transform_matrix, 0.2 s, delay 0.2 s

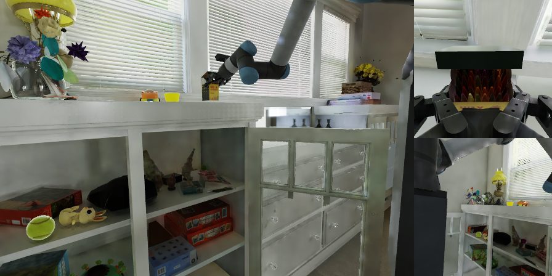R 810 -446 489, 85 -16 -50, -18 -98 1, 71. Camera 120 539 349, 59 -80 -11, -81 -59 -2
matrix: 0.491 -0.178 0.853 0.810 -0.083 -0.984 -0.158 -0.446 0.867 0.006 -0.498 0.489; gripper: 0.071

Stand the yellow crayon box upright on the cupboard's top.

matrix: 0.495 -0.178 0.851 0.819 -0.089 -0.984 -0.154 -0.448 0.865 0.001 -0.503 0.482
